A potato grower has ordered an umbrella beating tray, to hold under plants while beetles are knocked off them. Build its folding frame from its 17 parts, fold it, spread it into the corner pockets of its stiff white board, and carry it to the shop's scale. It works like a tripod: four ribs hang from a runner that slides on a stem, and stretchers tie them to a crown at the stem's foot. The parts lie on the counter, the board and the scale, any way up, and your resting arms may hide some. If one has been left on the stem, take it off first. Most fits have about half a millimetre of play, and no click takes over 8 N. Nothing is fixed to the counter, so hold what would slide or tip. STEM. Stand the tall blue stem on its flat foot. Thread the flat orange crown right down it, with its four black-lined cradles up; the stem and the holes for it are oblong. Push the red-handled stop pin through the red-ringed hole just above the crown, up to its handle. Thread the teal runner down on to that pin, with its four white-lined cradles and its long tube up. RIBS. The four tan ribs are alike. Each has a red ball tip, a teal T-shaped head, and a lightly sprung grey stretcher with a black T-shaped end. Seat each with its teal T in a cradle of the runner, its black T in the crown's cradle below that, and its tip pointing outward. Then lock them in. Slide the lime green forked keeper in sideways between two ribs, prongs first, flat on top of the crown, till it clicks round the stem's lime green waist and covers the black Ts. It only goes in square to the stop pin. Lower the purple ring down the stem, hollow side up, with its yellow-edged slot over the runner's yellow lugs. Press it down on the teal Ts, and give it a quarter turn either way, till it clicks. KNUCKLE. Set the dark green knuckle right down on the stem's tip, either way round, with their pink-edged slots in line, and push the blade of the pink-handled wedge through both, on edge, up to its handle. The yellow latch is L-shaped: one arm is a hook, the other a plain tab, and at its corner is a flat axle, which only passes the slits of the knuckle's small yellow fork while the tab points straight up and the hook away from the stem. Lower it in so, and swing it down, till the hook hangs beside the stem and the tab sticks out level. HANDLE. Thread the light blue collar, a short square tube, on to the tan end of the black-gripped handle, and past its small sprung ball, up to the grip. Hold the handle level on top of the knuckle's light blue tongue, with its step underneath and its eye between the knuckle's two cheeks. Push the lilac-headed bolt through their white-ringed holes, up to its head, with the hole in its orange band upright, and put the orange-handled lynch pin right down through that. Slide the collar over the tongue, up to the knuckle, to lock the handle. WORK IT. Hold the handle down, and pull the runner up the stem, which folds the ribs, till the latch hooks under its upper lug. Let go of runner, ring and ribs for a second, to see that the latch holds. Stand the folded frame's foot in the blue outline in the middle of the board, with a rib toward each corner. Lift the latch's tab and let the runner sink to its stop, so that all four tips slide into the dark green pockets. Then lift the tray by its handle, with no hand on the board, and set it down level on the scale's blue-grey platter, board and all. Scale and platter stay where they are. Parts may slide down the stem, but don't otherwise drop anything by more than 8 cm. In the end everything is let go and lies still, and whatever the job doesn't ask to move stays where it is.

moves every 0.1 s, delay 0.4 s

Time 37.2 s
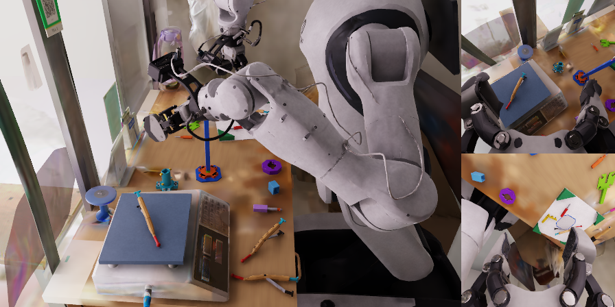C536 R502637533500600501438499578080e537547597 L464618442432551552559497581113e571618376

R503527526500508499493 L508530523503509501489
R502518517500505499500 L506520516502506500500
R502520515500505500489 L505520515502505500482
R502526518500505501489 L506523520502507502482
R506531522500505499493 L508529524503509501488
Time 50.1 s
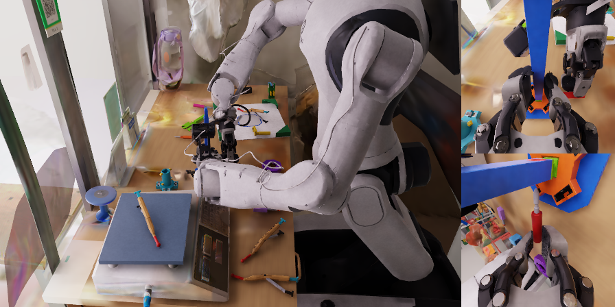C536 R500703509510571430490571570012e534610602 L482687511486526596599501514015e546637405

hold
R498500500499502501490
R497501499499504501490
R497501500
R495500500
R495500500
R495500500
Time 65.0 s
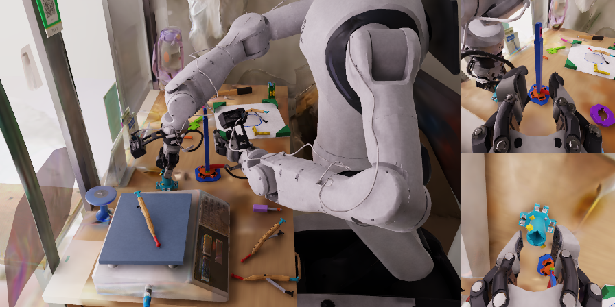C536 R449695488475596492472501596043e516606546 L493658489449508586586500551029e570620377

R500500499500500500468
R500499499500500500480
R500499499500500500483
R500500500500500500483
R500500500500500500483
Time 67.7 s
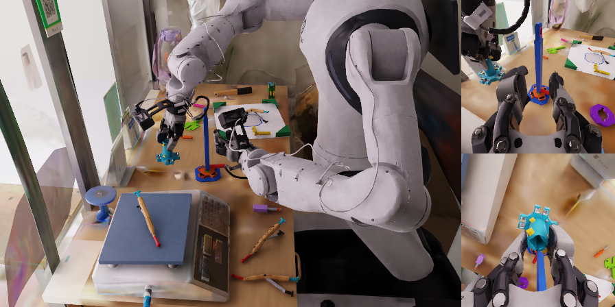C536 R453668489471595485446497584030e513589563 L493658489449508586586500551029e570620377

R523456516506483504490
R526458519506483503490
R525469518504486500490
R521479514502491498490
R517486512502494497490
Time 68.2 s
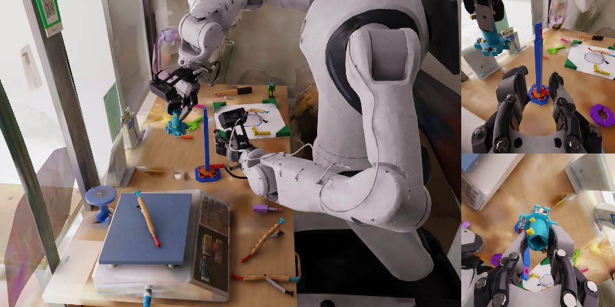C536 R462646495469594484423485562030e515576576 L493658489449508586586500551029e570620377

R514488509501494498490
R511490507500495498490e507486507
R506494504e506485503
R503497505499499498490
R506500505498499496490
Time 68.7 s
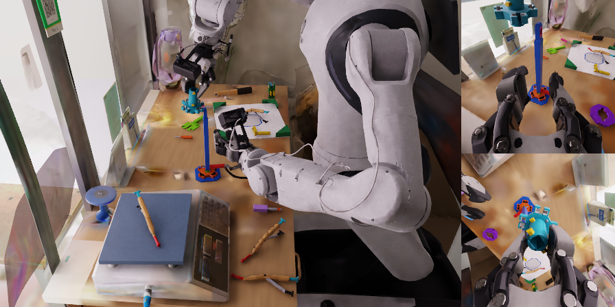C536 R474634503474595484412484545030e520567585 L493658489449508586586500551029e570620377

R506500504498499495490
R507500503498499495490
R505500503497499496490e505494505
R505500503497499496490e505492505
R504499505498500497490
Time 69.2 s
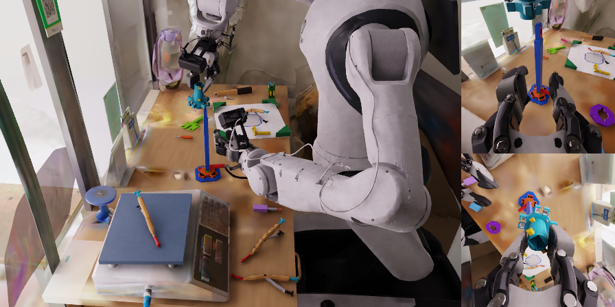C536 R478633506480596482409489541030e522564588 L493658489449508586586500551029e570620377

R502499503
hold
hold
hold
hold
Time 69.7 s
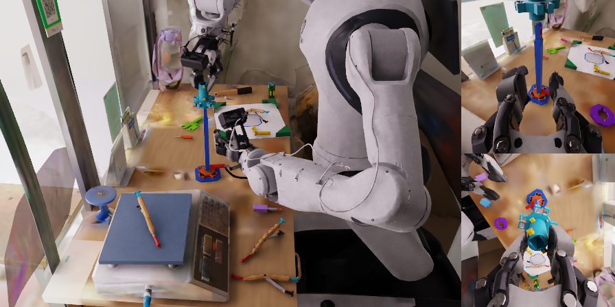C536 R480633507487597477409497540030e524563591 L493658489449508586586500551029e570620377

hold
R501501500
R501503500
R501507501
R500510501
R500512501
R500512500e499499497
R500514500e498501497
R500515501
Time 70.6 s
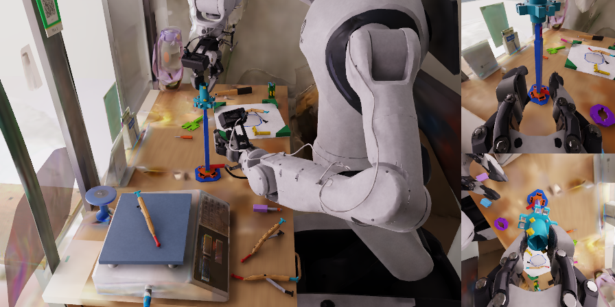C536 R481634507487596477408498540030e524563591 L493658489449508586586500551029e570620377

R500516501
R501515500
R501512500
R501507500
R500505500
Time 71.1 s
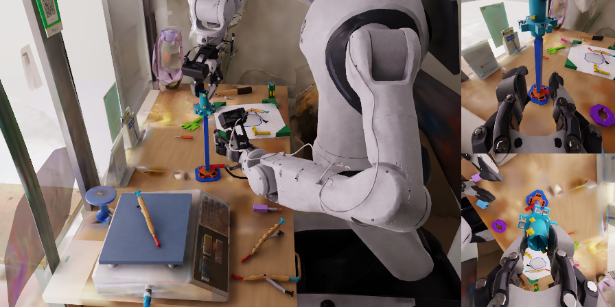C536 R481640507487596477408498540030e523565591 L493658489449508586586500551029e570620377

R500506500
R500508500
R500508500
R500507500
R500505500
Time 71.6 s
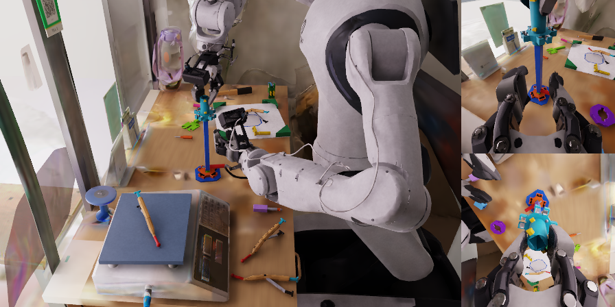C536 R481644507488596477408498540030e523566591 L493658489449508586586500551029e570620377

R500503500
hold
hold
hold
hold
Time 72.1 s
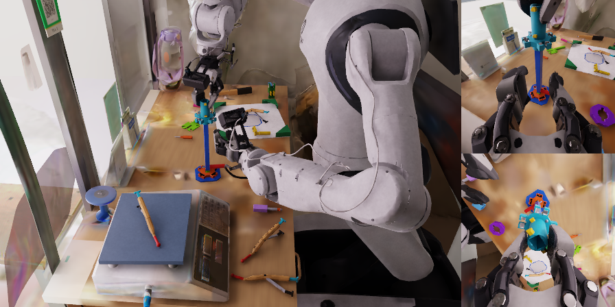C536 R481647507488596477408498540030e522568591 L493658489449508586586500551029e570620377

hold
R500500500501499500519
R500500500500499500519
R500500501500500500514
hold
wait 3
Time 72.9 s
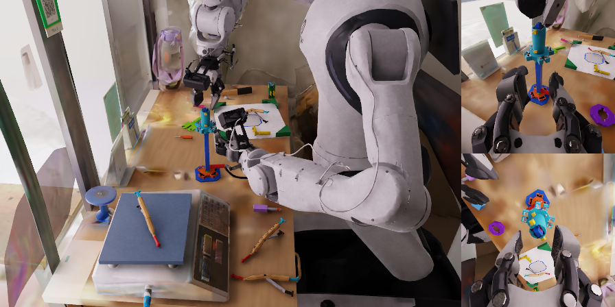C536 R481647507488597477408498540046e522568590 L493658489449508586586500551029e570620377

R501491502
R502483504
R502470505
R504463507
R501474504
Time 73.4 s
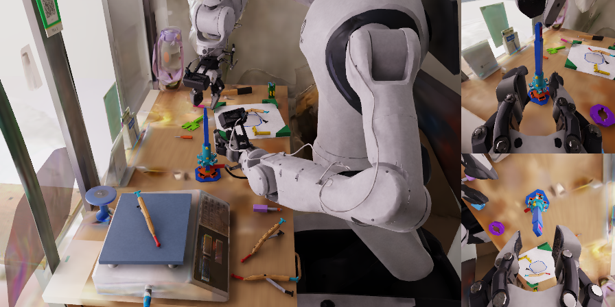C536 R481647508488597477408498540047e523567591 L493658489449508586586500551029e570620377

R499490501
hold
hold
Le488492496
Le476484493
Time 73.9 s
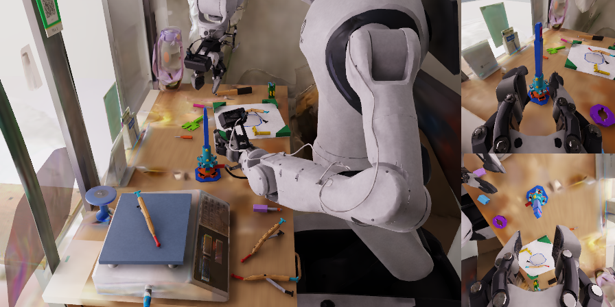C536 R482635510487597477408497540047e526563594 L493658489449508586586500551029e569620377

Le471480492
Le468479494
L497500498e466476495
L494499494e464473497
L493499492499498502500e462470498
L494501492499498501500e457467501
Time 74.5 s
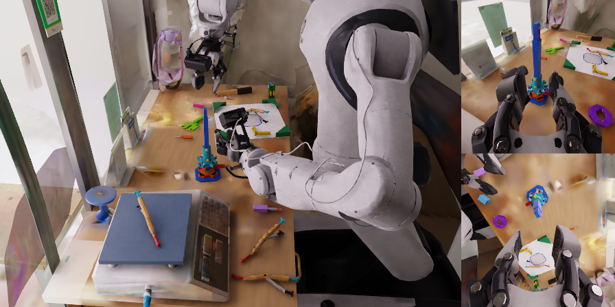C536 R482635510488597477408498540047e526563594 L494658491450508586587499550029e562615375

L495502493e451463504
L496502493e445459508
L495503491498498501500e440454512
L494504489497498501500e435450517
L493505487496497501500e431445521
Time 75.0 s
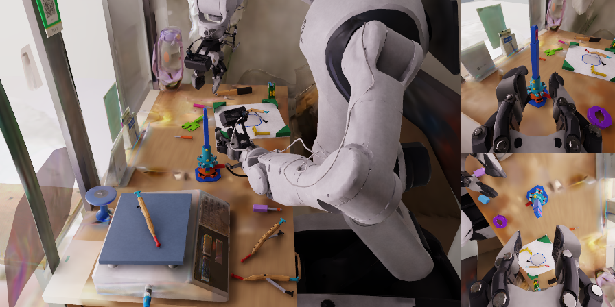C536 R482635510488597477408498540047e526563594 L494658492451507587587499550029e552610375

L492506483495497502500e427441527
L491508480494497502500e424437532
L490509477493496503500e432439529
L488511473491496503500e440442526
L486512470490495504500e449446522
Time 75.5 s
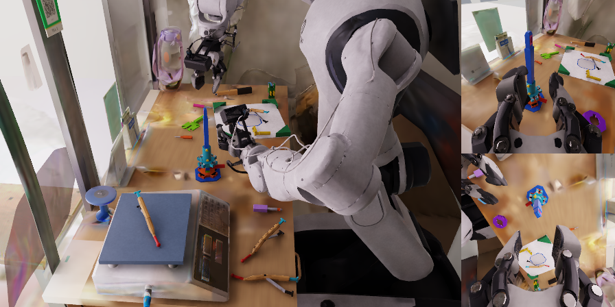C536 R482635510488597477408498540047e526563594 L495656495452504588588496548029e543606377

L485512468489495504500e457450519
L484512468489495505500e465455515
L484511468490495505500e473460511
L484509469491495505500
L485508472492496504500
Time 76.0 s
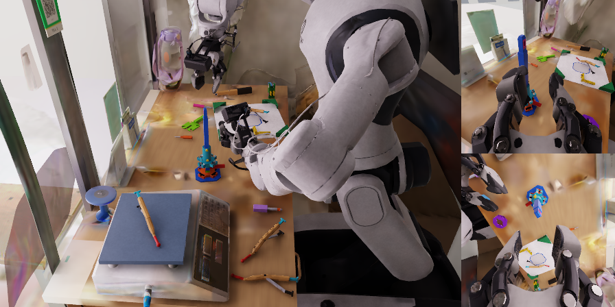C536 R482635510488597477408498540047e526563594 L497655498453502588588493547029e534601381

L486506476494495503500e490478503
L487506478494495503500e489479504
L488506479494496503500
L487505477494496503500
L487505478494496503500
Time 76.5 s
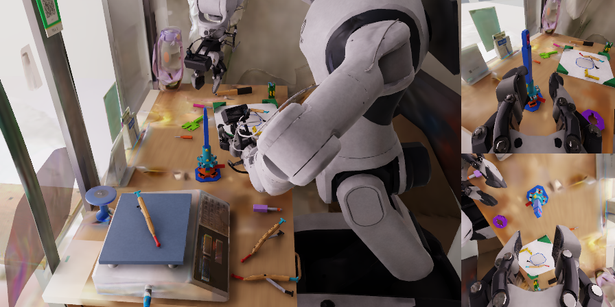C536 R482635510488597477408498540047e526563594 L496657495452505588588496548029e528595384

L491505483496497502500
L496505488497498501500
L498504493
L499502496
L500501498
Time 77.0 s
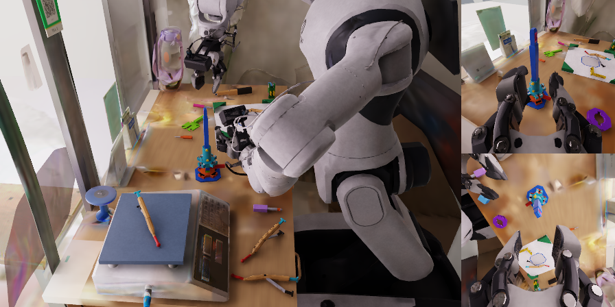C536 R482635510488597477408498540047e526563594 L494657492450506586587499550029e526592385

hold
hold
hold
R500499501496499501500 L504503494497504500500
R500498503491498503500 L508507489495508500500
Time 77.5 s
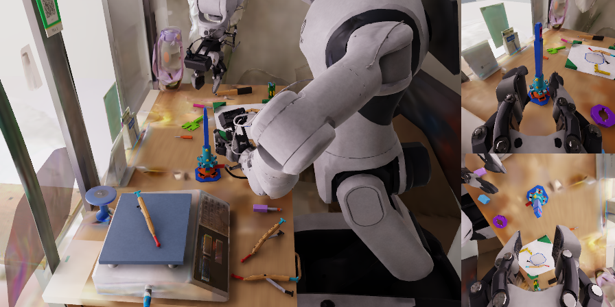C536 R482635510488597477408498540047e526563594 L493658490449508586586501551029e526590385

R500501508486498504500 L509511482491511501500
R501504511484498504500 L511513478489513502500
R502510515483498505500 L510513475489513503500
R503515516483498505500 L511514475489514502500
R504522519483498504500 L511514475488514502500
R503526520483498504500 L510513476488514502500
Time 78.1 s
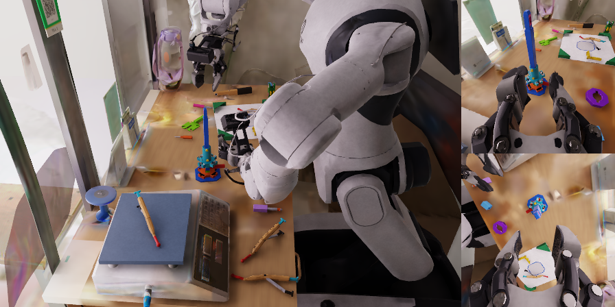C536 R482634512484591462407499537047e532567603 L498661485461516591592505538029e527585383

R503532520484499503500e531533521 L509512477489513502500
R503535519485499502500e527531515 L509512478490512502500
R502527514489500501500 L506509485493509502500
R502528513491500501500 L505508487494508502500
R502532511489498503500 L508509485493509501500
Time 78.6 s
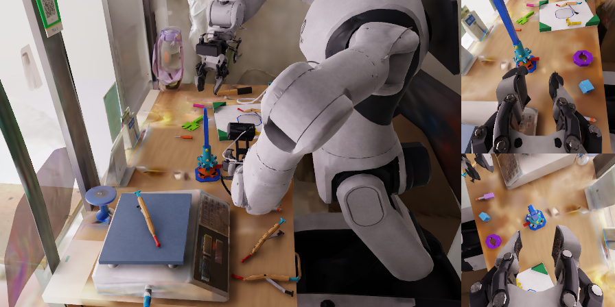C536 R482642520477572435405499532047e547580618 L505668473485533593599513511029e529576381

R502539514490499502500 L508510484492509501500
R503540512490500501500 L508509485492510501500
R503540511491499501500 L508509485492510501500
R504541510492498501500 L507509484493510502500
R502526506495499500500 L504506490495506501500
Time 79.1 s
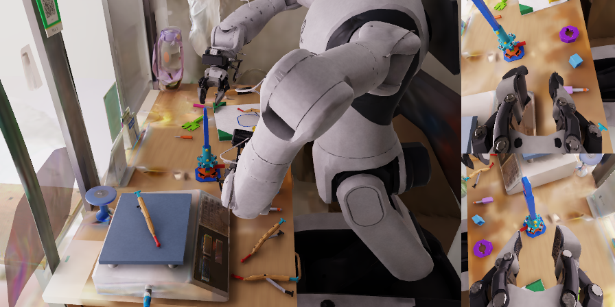C536 R482655526476555420404500529047e555590622 L510673465501545589598516492029e528571382

R503527504495500500500e497518494 L504506490495506501500
R501531503493499502500e494524490 L507508487494508501500
R504541506493499501500 L508509484492509501500
R503526503496500500500 L505506490495506501500
R502526502496500500500 L505505491496506501500
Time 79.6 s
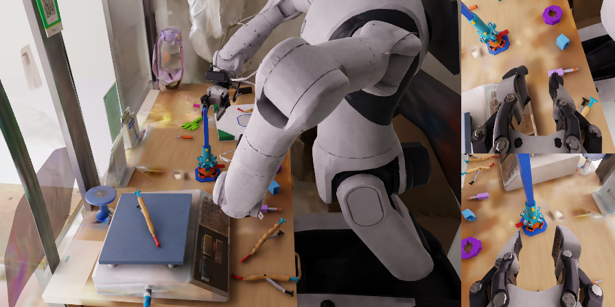C536 R482671530475541412404500527047e553599620 L514677458513555583595516475029e526568384

R501531502494499502500 L508508486494509501500
R503542504494498501500 L508509484492510501500
R503528502497499500500 L504506491495506501500
R503513500 L506507487494508501500
R502502499 L511512479490513501500
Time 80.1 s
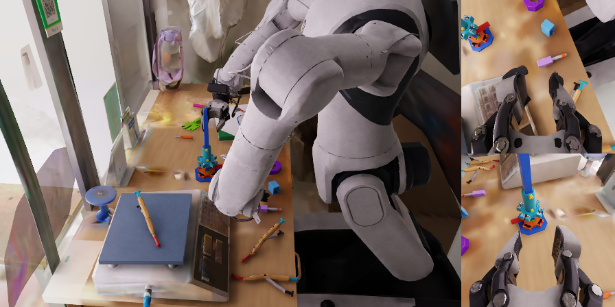C536 R482684532475530408403500526047e549608615 L518680452523563574591514461029e525565386

L506508486493508501500
L506507488494507501500
L508509485493509501500
L509508486493510501500
L505504492496506501500
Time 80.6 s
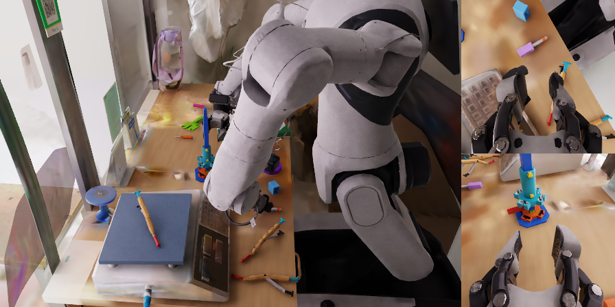C536 R483692533476526407403500525047e546615610 L522685444533572561583509445029e521563391

L504503493497504500500
L504505492496505500500
L504505492496505501500
L504504493497504501500
L504503494497503500500
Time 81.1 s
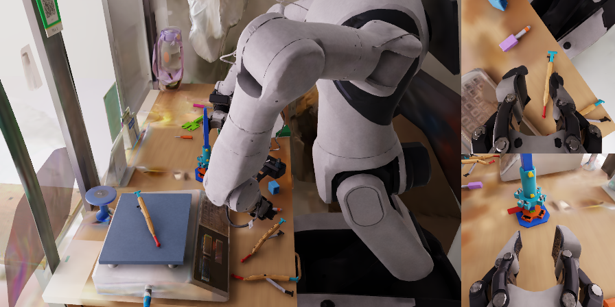C536 R483692533476526407403500525047e546615610 L525688438539577550575505434029e519562394

L503503495497503500500
L503503495498504500500
L503503495498504500500
L502502497
L500501498
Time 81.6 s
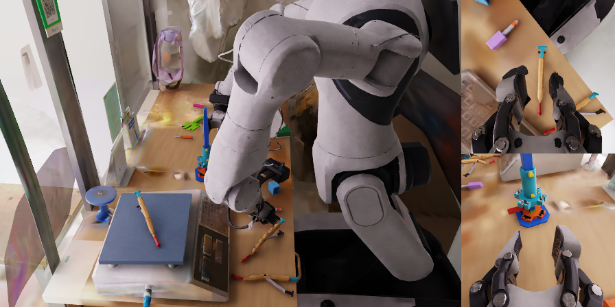C536 R483692533476526407403500525047e546615610 L527689435541580543570502429029e518561396

hold
hold
L500492499499500500540
L500482499499500500540
L499471500500500501528
L499465500500500501509
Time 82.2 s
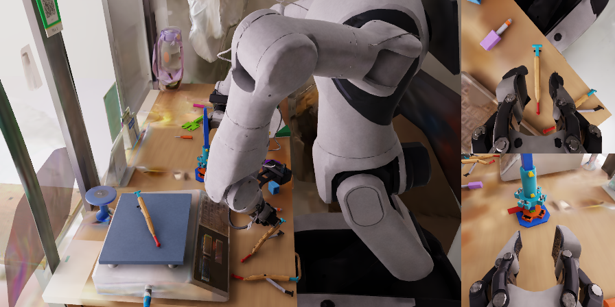C536 R483692533476526407403500525047e546615610 L528690434543581540568501426029e517560397

L499462501
L498462501
L498477500
L498493500
hold
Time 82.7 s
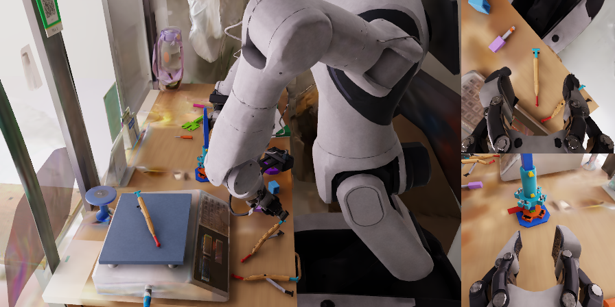C536 R483692533476526407403500525047e546615610 L528678433543581539568500426069e522551397

hold
hold
L500515501500500499488
L500528501500500499488
L501530501500501500492
L501518501
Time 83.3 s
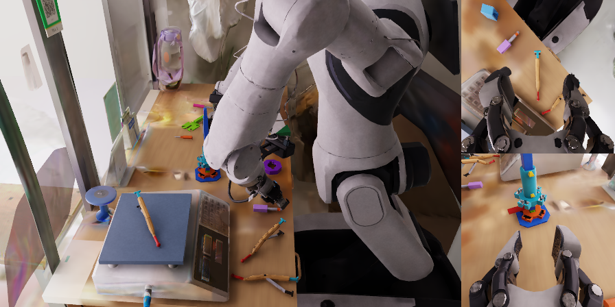C536 R483692533476526407403500525047e546615610 L528670433542582539568501426069e526544397

L500515501500500500472
L498516501500500500472
L500516501500500500483
L499513501
L499510501
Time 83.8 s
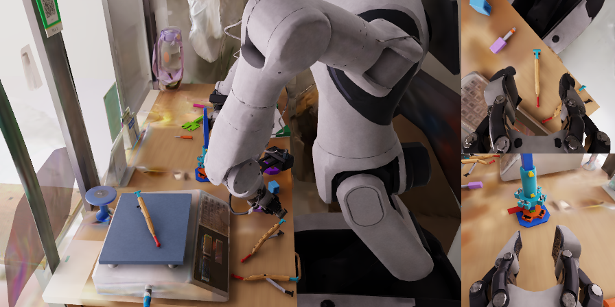C536 R483692533476526407403500525047e546615610 L528681434543581539567500426053e521552397

L499508501
L499508500
L499507500
L499507500
L499507501
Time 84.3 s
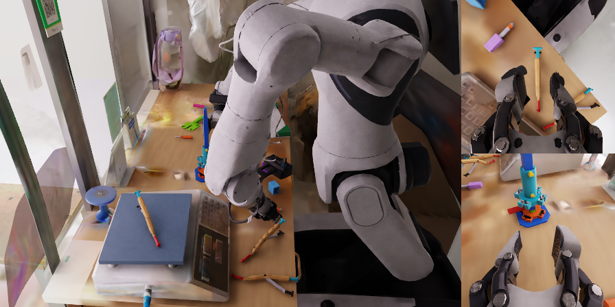C536 R483692533476526407403500525047e546615610 L528687434543581539567500426031e518558398

L498505501
L498502501
hold
hold
hold
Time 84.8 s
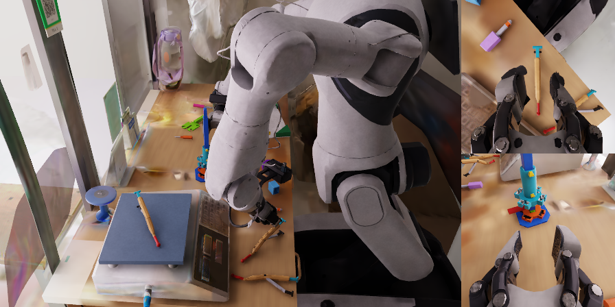C536 R483692533476526407403500525047e546615610 L528690434543581539567500426031e516561398

L501510502
L503517503
L506518503
L503511502
L502509501
L501509502
L503509502
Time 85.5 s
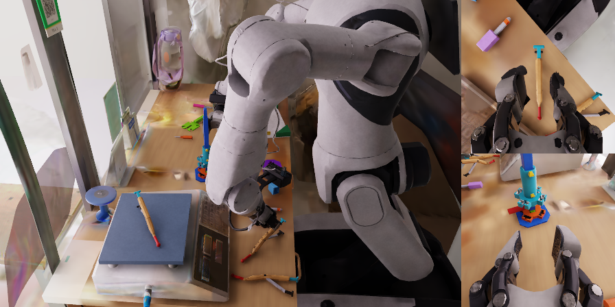C536 R483692533476526407403500525047e546615610 L528695435542582539567500426031e515564399

L502507501
L501506501
L501506501
L501507501
L501507501
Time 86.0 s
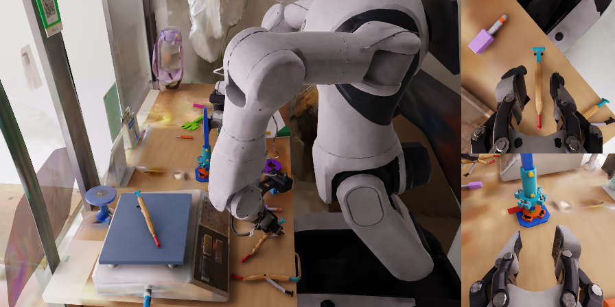C536 R483692533476526407403500525047e546615610 L530699436543581539567500426031e513569400

L501504501500500500469
L501501500500500500469
L500500500500500500483
L500500500500500500490
L500500500500500500490
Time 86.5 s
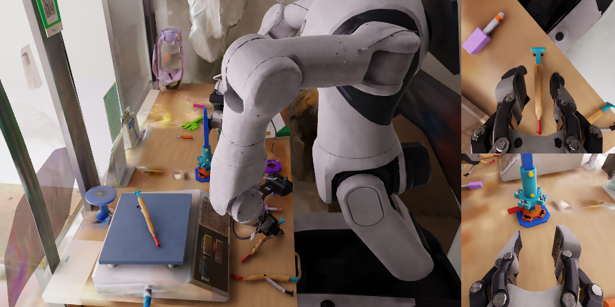C536 R483692533476526407403500525047e546615610 L530702437543581539567500426025e513572400

L500500500500500500490
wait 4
L500494500
L500488500
L498477498
L496469496
L496479497
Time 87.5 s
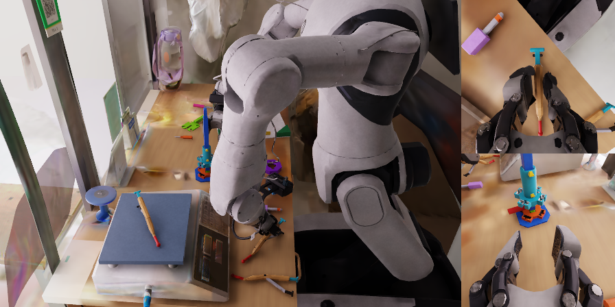C536 R483692533476526407403500525047e546615610 L530702437543581539567500426012e513571400

L498493499
hold
hold
hold
hold
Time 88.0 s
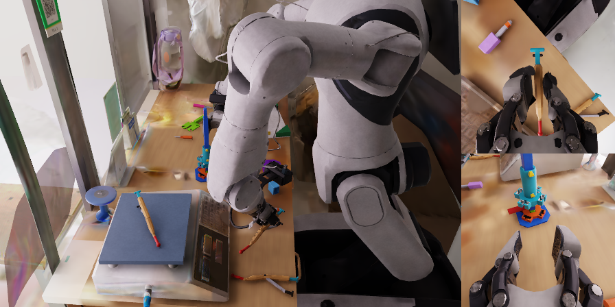C536 R483692533476526407403500525047e546615610 L529693436542582539567501426012e515562399

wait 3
L494493500498500504490
L488486500495501507490
L478483508495502511490
L471485515495503514490
L476488515497503511490
L477489517499504510490
L473490519499504511490
L469489523499505512490
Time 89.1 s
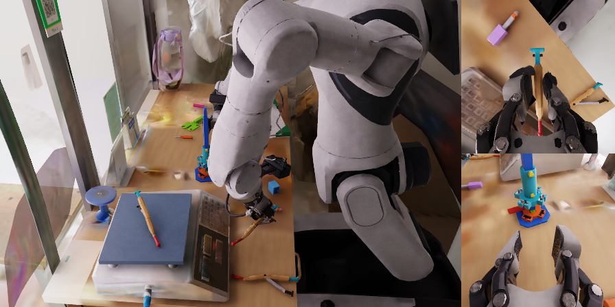C536 R483692533476526407403500525047e546615610 L523688437533588533566503425012e517555400

L482493514499503507490
L482493514500502506490
L476492517500503508490
L469489522500504510490
L480493514500503506490
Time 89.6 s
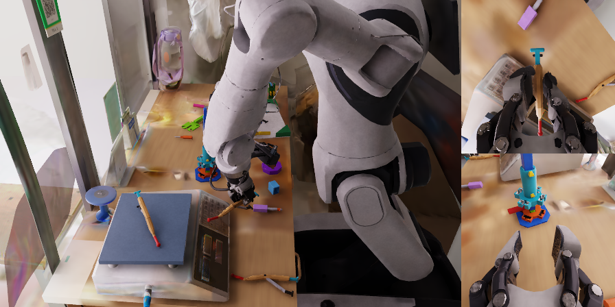C536 R483692533476526407403500525047e546615610 L510683446518594529560513421011e517549405

L480493514500503505490
L474491517499503506490
L468488521499503508490
L480492513500502505490
L481493514500502504490
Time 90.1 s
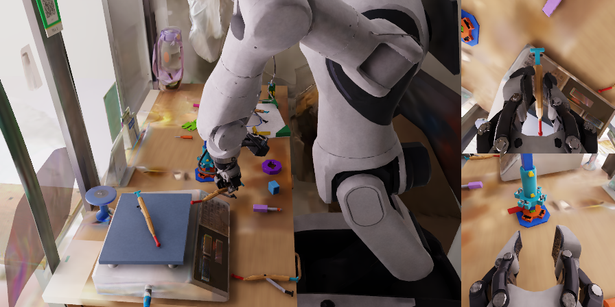C536 R483692533476526407403500525047e546615610 L500679453508596528554519418011e517546409

L475492518499503504490
L469489523499503504490
L481494514500502503490
L481496515500501501490
L477496519499501499490
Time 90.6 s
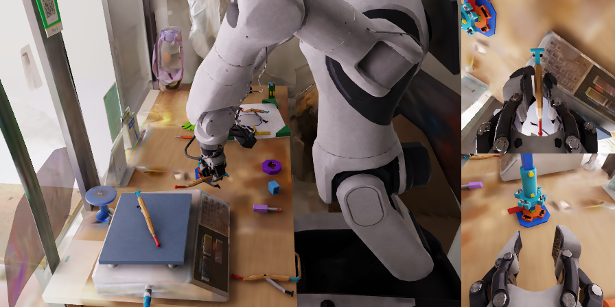C536 R483692533476526407403500525047e546615610 L488675461501596526549522416011e515545414

L469493526499502499490
L481496516
L483502518500499496490
L483508524500497490490
L480508527501497492490
